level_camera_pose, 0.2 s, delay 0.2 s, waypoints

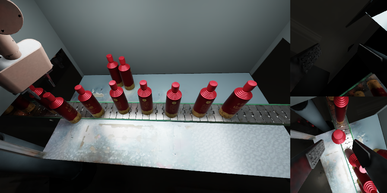R -436 325 311, -34 93 14, 38 0 92, 63. L -672 496 738, 3 100 4, 47 2 -88, 82. Camera 600, -7 79 61, 100 9 0
R391581328466593514538500592063 L332624435503600504547502412082

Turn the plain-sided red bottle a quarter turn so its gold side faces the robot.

R387591330465593514538500592062
